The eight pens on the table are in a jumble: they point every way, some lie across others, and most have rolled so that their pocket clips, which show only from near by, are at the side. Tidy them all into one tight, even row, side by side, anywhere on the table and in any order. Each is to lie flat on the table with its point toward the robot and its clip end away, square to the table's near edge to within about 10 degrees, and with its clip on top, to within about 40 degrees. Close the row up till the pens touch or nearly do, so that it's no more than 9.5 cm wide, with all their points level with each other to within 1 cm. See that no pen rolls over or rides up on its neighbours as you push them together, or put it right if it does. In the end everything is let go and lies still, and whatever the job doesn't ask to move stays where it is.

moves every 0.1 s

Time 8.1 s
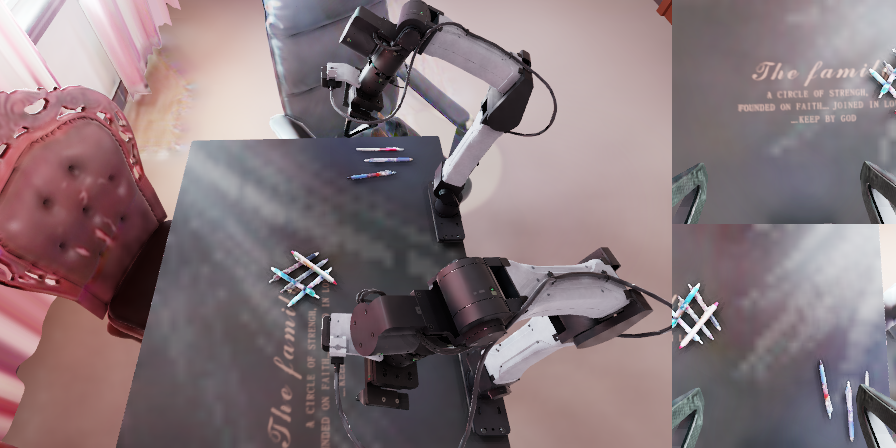C555 R508661430453588498499501600098 L510662295455589502501499600099

R494510490499503498460
R489520480499505495460
R490519482499505496460
R487521483499508495479
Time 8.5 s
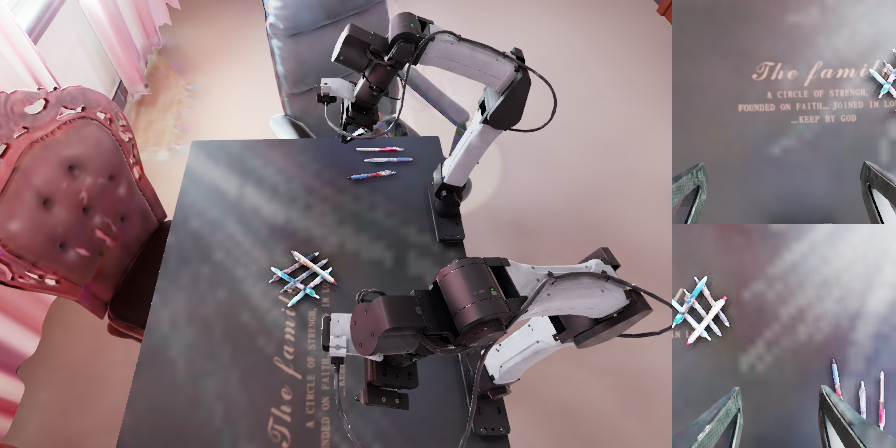C555 R506666424457590497499503600045 L510662295455589502501499600099

R484522483499511496488
R482526478499512495500
R481529473499513494500
R480529475499514494500
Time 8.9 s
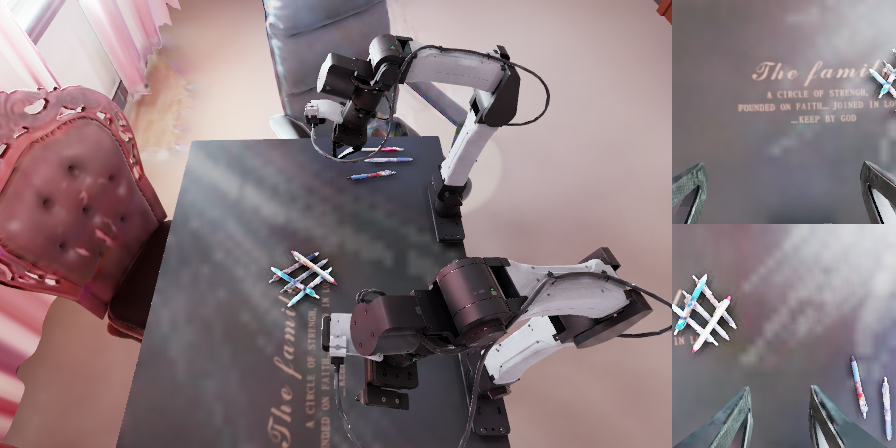C555 R501674416464593499506504600038 L510662295455589502501499600099

R480528477499514495500
R481529477499514495500
R482529476499514495500
R482528475499514494500
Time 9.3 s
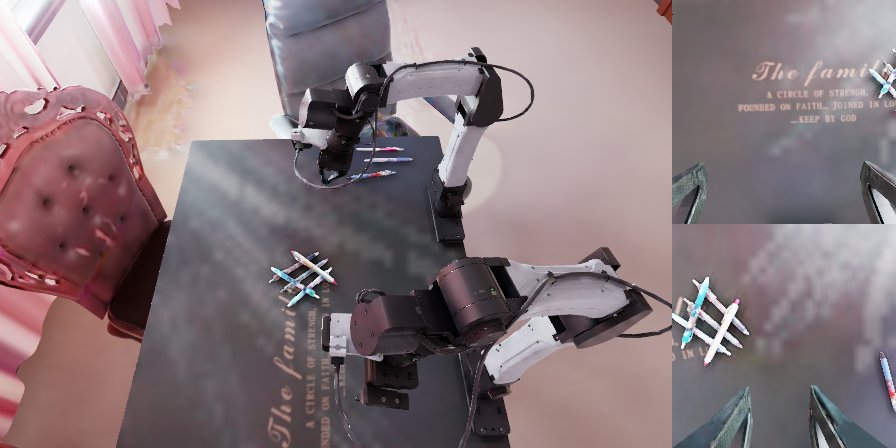C555 R496683407471596500516504599038 L510662295455589502501499600099

R482529474499514494500
R481529474499514494500
R480524474499513496500
R479521473499513497500
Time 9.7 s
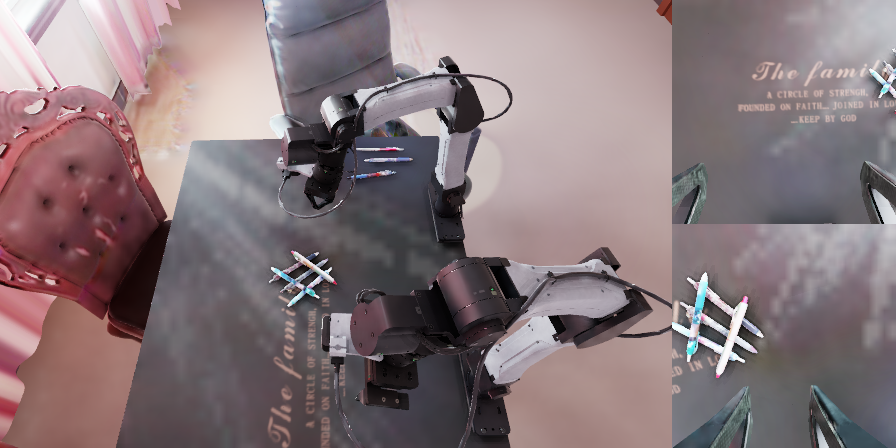C555 R491695398480598502527504596038 L510662295455589502501499600099

R479521472499512497500
R480522472499512496500
R481524472499512495500
R482524472499512495500
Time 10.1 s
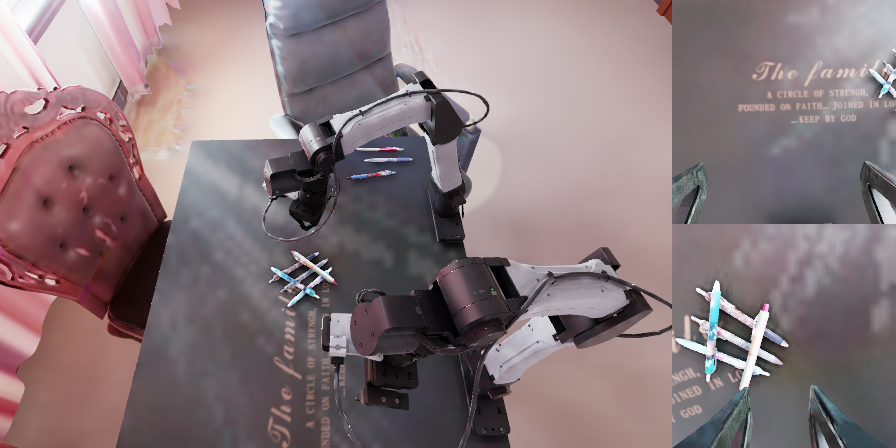C555 R484704389486599503536503593038 L510662295455589502501499600099

R484524471499511494500
R485525469498511494500
R486526469498511493500
R488525471498511493500
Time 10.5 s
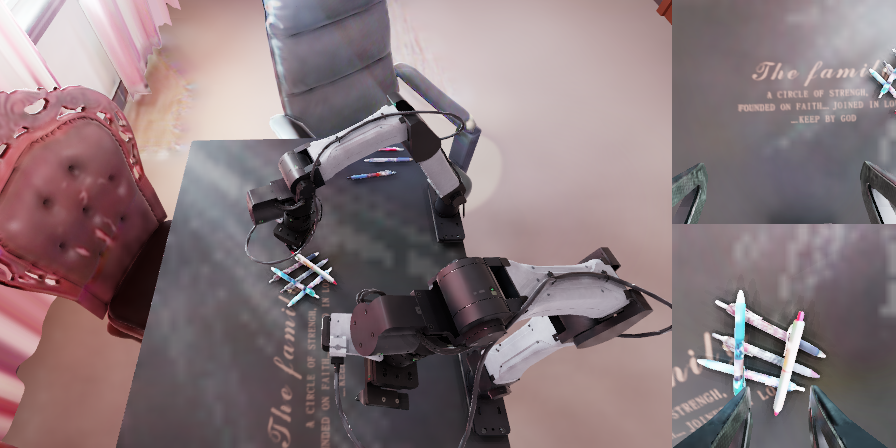C555 R477712379490599502545503589038 L510662295455589502501499600099

R494517480499508493500
R498514484500507493500
R501511487500506493500
R500512487500506494500
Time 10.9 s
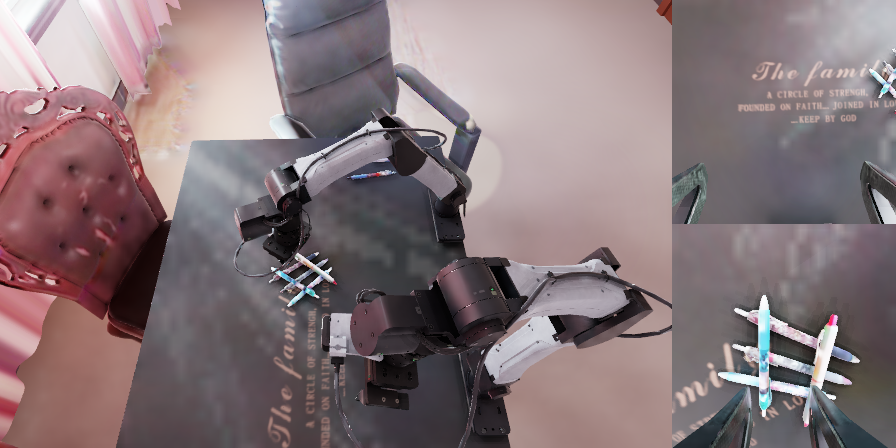C555 R473717374493600500551503586038 L510662295455589502501499600099

R503513488501505493500
R504512490501504493500
R505509492501503494500
R506508493501503494500
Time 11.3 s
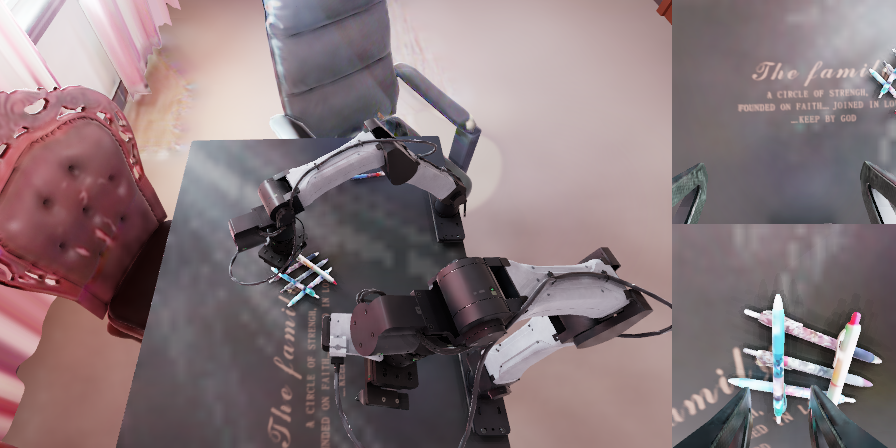C555 R472720370496600499554503584038 L510662295455589502501499600099

R506508494501502494500
R504508493501502495500
R505508494502502494500
R507506496502501495500
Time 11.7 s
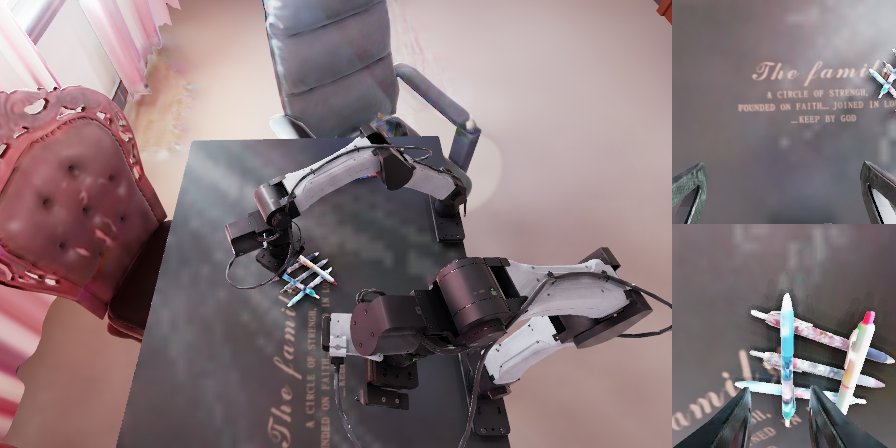C555 R470722369497600499556503583038 L510662295455589502501499600099

R508504498502501495500
R510503500502501495500
R510503501502500496500
R509503501502500496500
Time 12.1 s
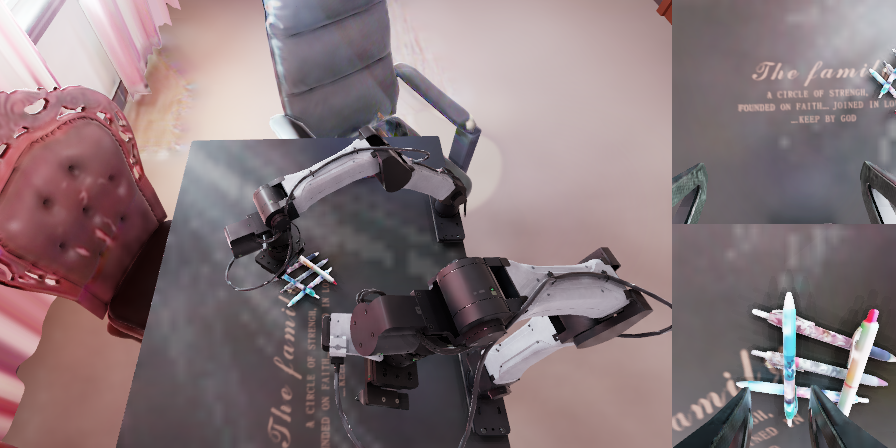C555 R471722368498600499556502583038 L510662295455589502501499600099

R508503500502500496500
R508503501502500496500
R506503500501500497500
R503502500
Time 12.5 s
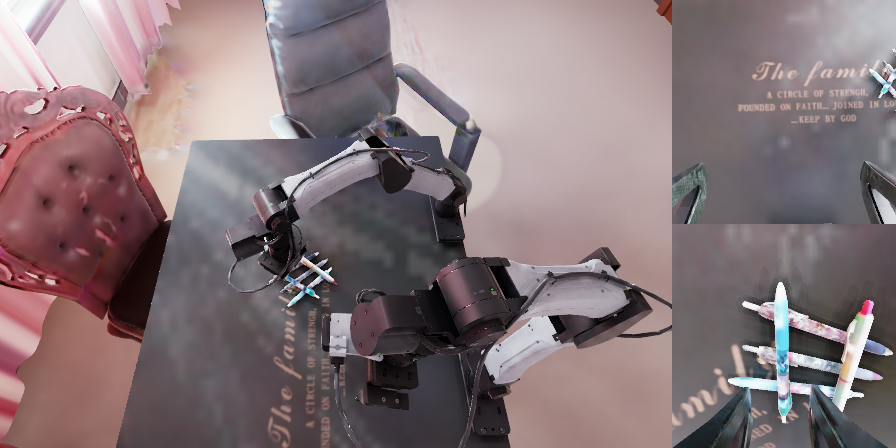C555 R473723368501600500556499583038 L510662295455589502501499600099

hold
hold
hold
R497515503
R495529506
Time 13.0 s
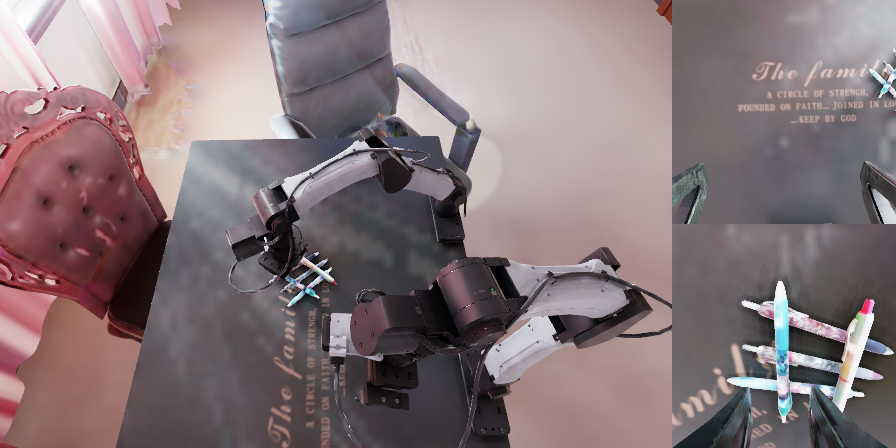C555 R473724368502600500556499583038 L510662295455589502501499600099

R495532506
R494523504
R492511501
R493504502499499503500
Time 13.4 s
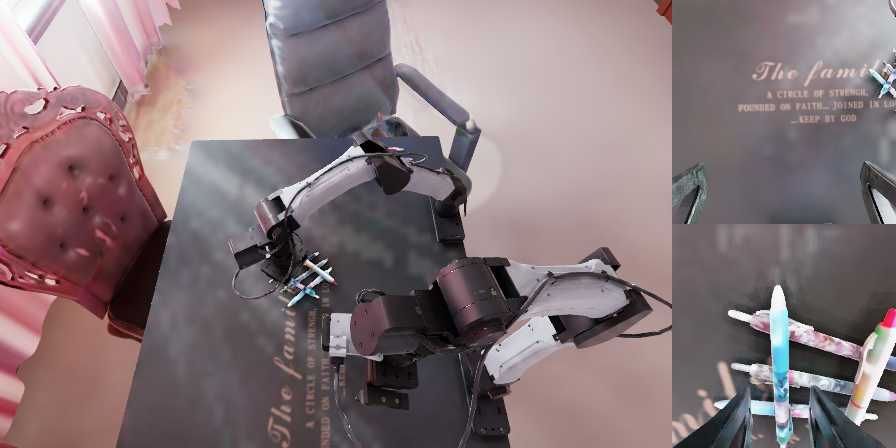C555 R473731368502600501556498583038 L510662295455589502501499600099

R495504503
R497504504
R497503504
R498509504
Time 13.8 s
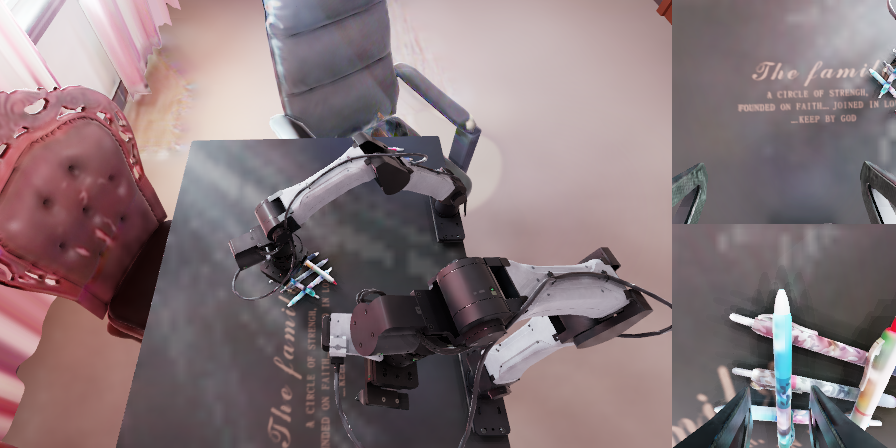C555 R473732368502600500556499583038 L510662295455589502501499600099

R497513504
R498511502
R497506501
R496502500
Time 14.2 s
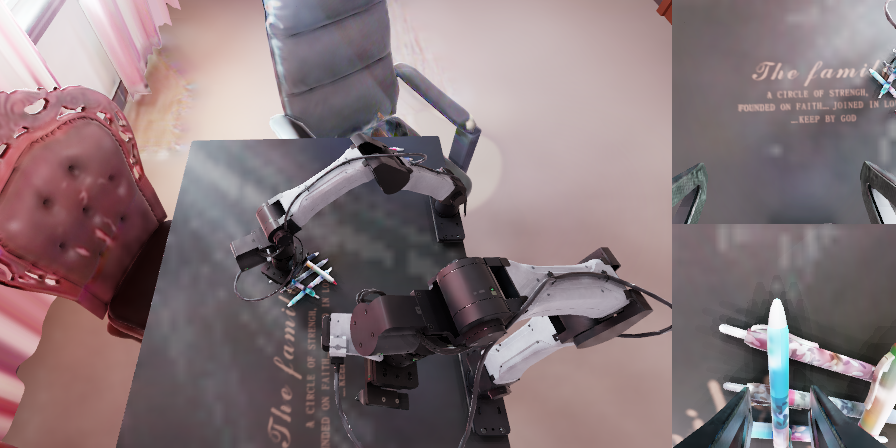C555 R473735369502600500556499583038 L510662295455589502501499600099

R497501501
R499501501
R499501501
hold
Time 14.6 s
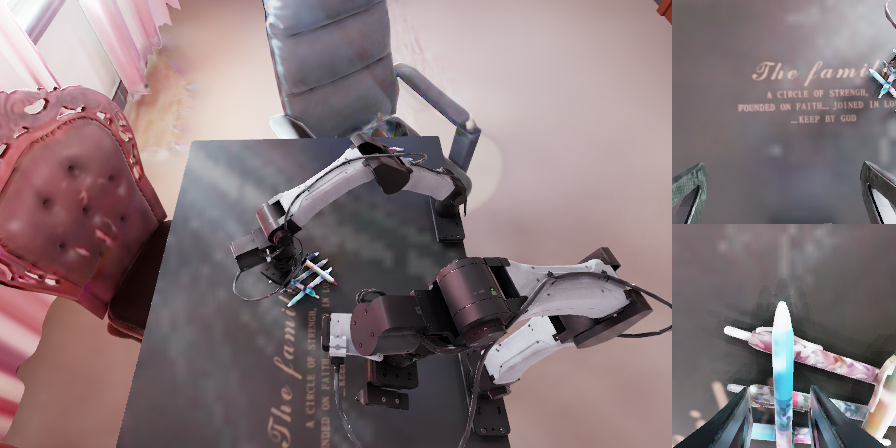C555 R472735369501600500556499583038 L510662295455589502501499600099

hold
R500501502500500500469
R500501501500501500469
R500501501501501500484
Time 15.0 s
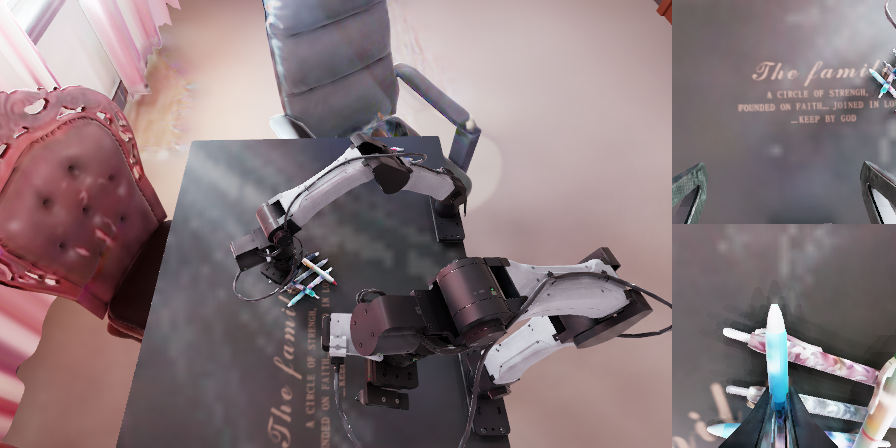C555 R472735369501600500556499583010 L510662295455589502501499600099

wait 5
R500489501
R500478500
R500469500 L499506514504499502460
R499463499 L497513527508497503460
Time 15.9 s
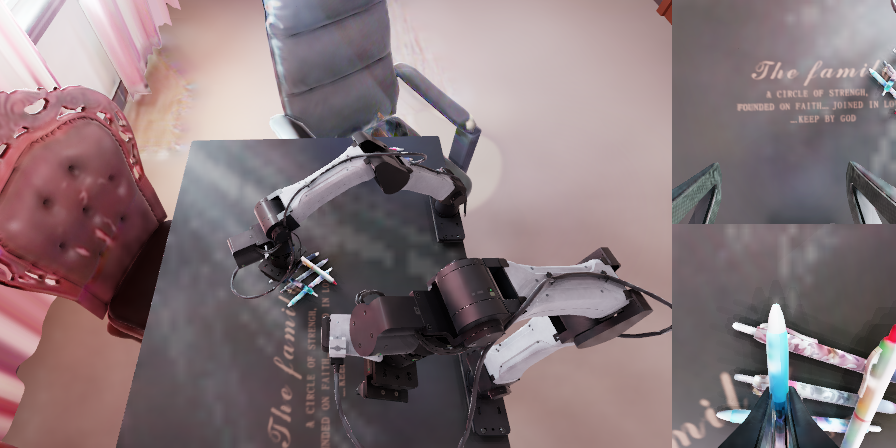C555 R471730369500600500556500583010 L510664296456590503501497600070

R502471500 L497512528508497504460
R505481501500510498500 L495508532509495507477
R506491502500521498500 L492506534511493510486
R505495501500530498500 L492510540513493510500
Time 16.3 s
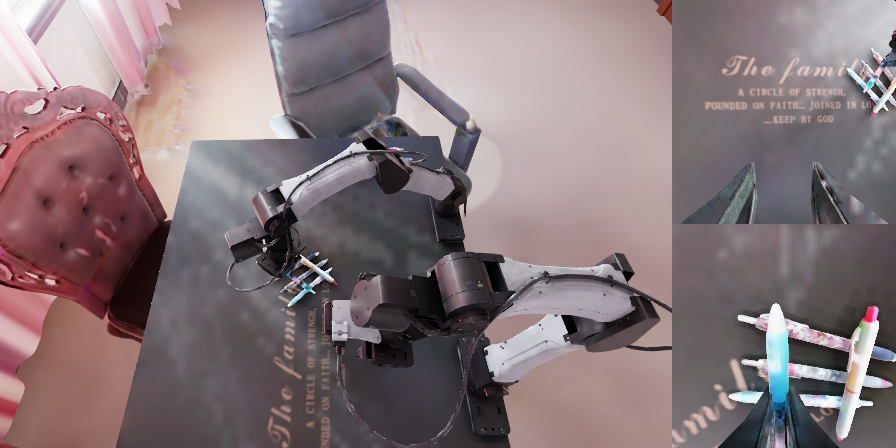C555 R471726369501600501564499577010 L511671307455589510500489599037

R502495500499526499500 L491505529511493509500
R502495499499528500500 L489504529511492510500
R501495499499531500500 L489506532512492510500
R501495499499535500500 L491510540514492510500
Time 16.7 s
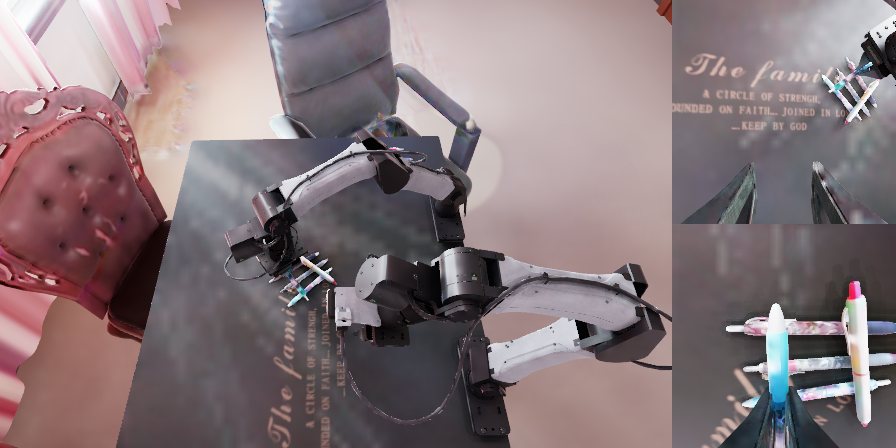C555 R472726369501600501583498556010 L510676318450585517497479598037

R501495499499528500500 L491504530512493509500
R501495499499529500500 L489502529512491510500
R501495499499532500500 L488503532513491511500
R501495499499535500500 L490508539514492511500
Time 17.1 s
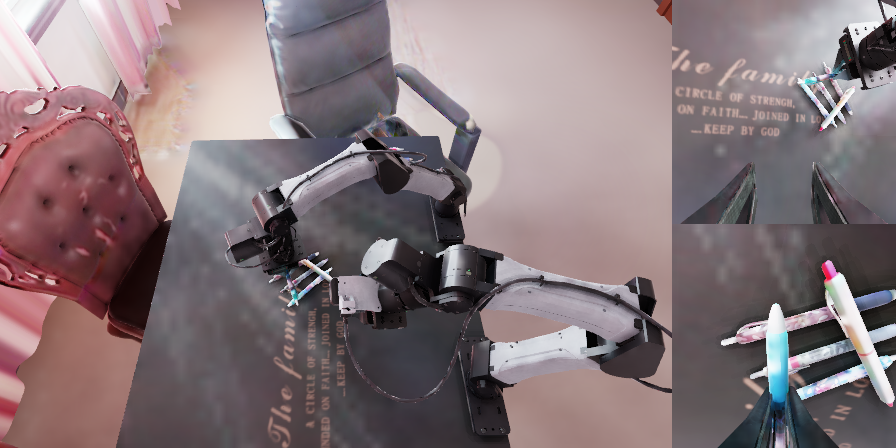C555 R472726369501600501595499530010 L510682329446581523494469595037

R501495499499529500500 L490503529512492509500
R505491505497521499500 L487500529513491510500
R509488511495516498500 L486500532514490511500
R513484516493513497500 L489506540515491511500
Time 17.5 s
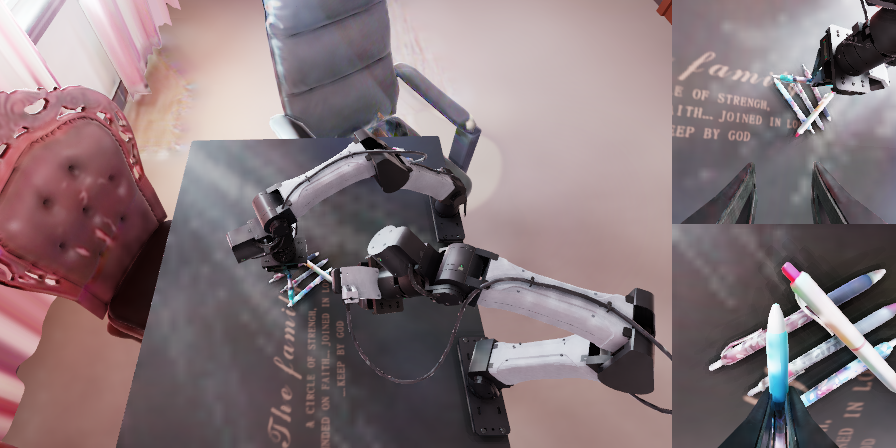C555 R474728372506600502599494509010 L510687340441576529491459591037

R508477511492509500500 L490501529513492510500
R507469510489509502500 L487499529513491511500
R510470511488510502500 L485499532514490511500
R516472516487511500500 L487505540515491511500
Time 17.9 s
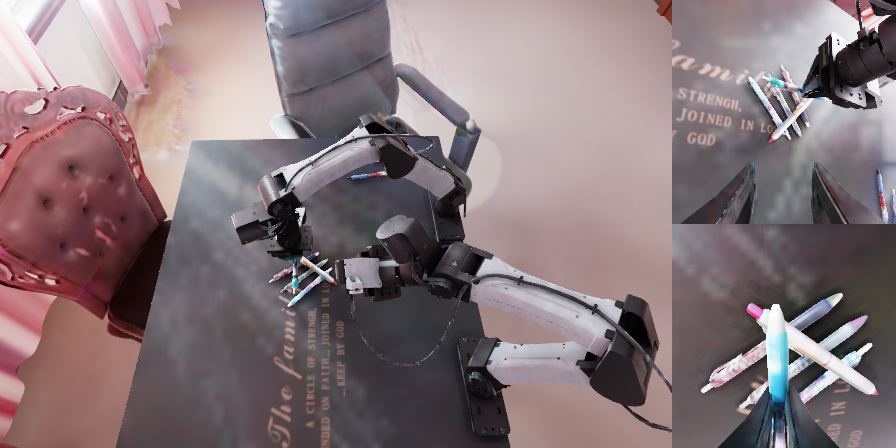C555 R478725379508600496600492498010 L509692350435569533490449586037

R511475512488509501500 L487503531513492509500
R510477512488509501500 L485503530514491509500
R512480511487510500500 L484501533515491510500
R516481515486511499500 L486505541516492510500
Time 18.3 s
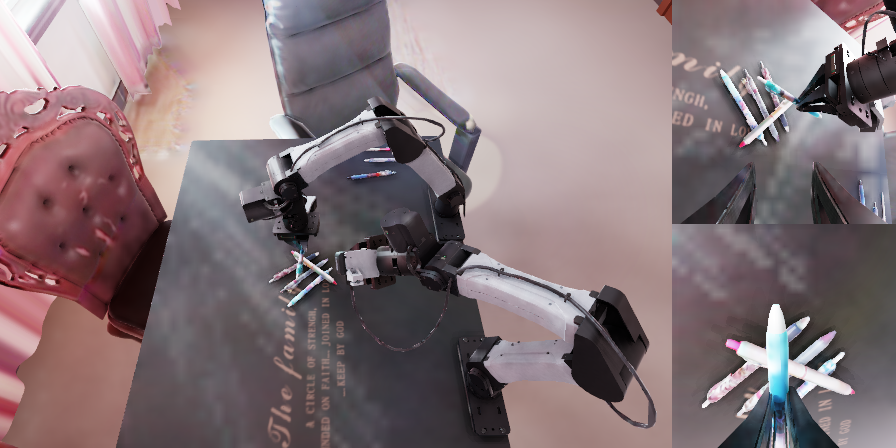C555 R482723386511599487599488488010 L507697361431562536488441580037

R512481511488509500500 L488503532513493509500
R510480511488509501500 L486500531514492510500
R512482511487509501500 L485499533516491510500
R517483515486511500500 L485504540516492510500
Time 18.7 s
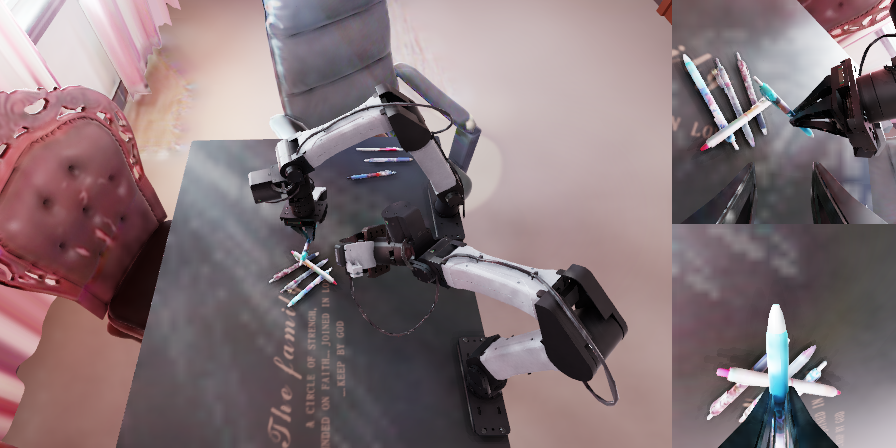C555 R486722393512597478596483479010 L505702371426555539488433573037

R512483511488509501500 L488502531514493508500
R510482511488509501500 L487500531514493509500
R511483511488509501500 L485498533516492510500
R516484513487510500500 L485503538516493509500
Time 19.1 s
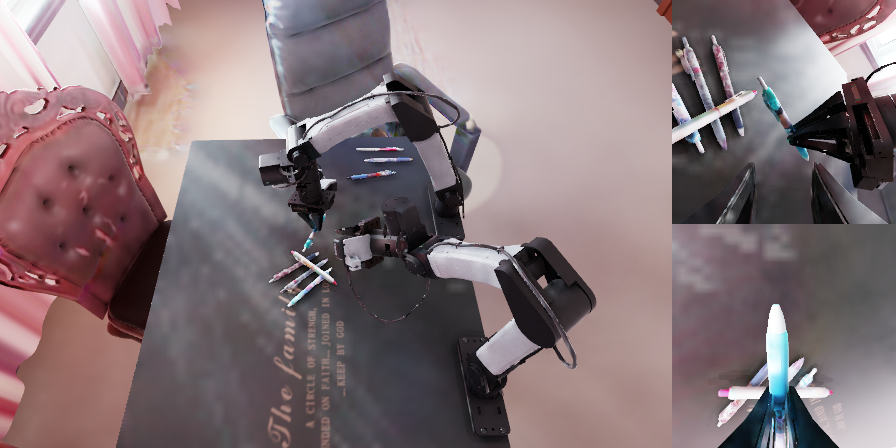C555 R490722400512594469593478469010 L503709381422549540488426566037

R513484511488508501500 L488500532514494508500
R509483508489507502500 L486491529514494509500
R508483504490505502500 L485483528515495510500
R509484503491504502500 L486486527513495509500
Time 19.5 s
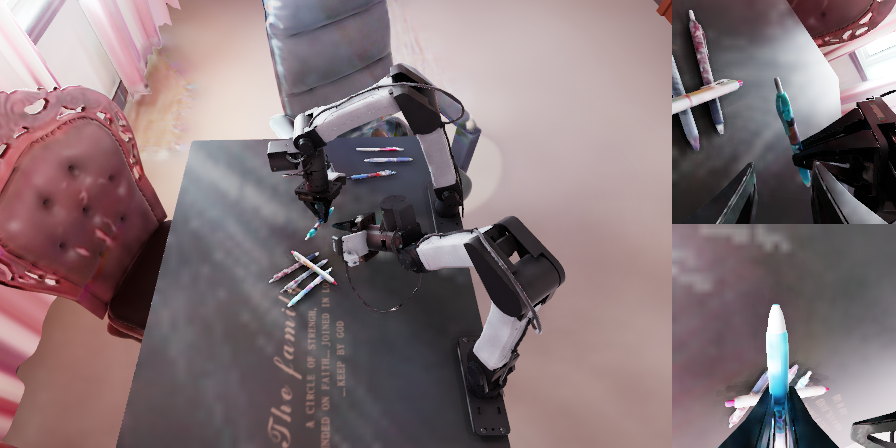C555 R494721405511592462589473462010 L501713389419542540489421560037

R508484503491503502500 L489490523511496507500
R508484502492502502500 L491490520510496506500
R507485500493502502500 L492490517509497505500
R508485498493501502500 L493491515508497505500
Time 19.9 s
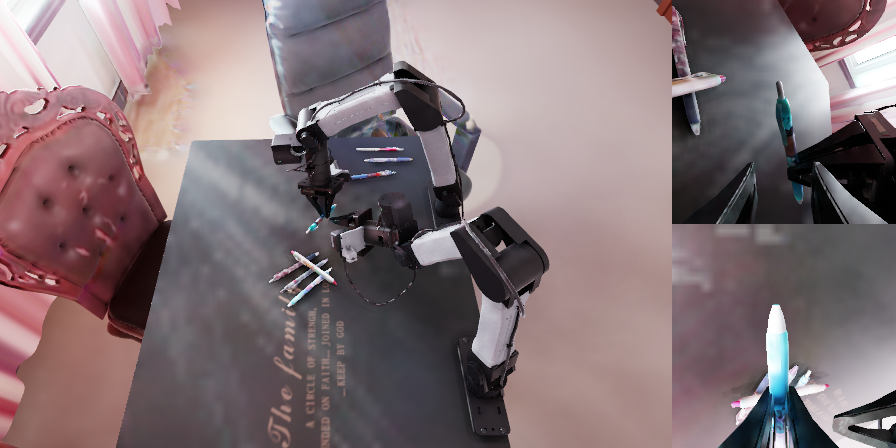C555 R495721408510590458587471459010 L499714394417537541490417555037

R508485498493501502500 L494493514506498504500
R508485499494501502500 L494494514506498504500
R508485499494501501500 L495494514506498504500
R507485497494501502500 L496493511505498503500
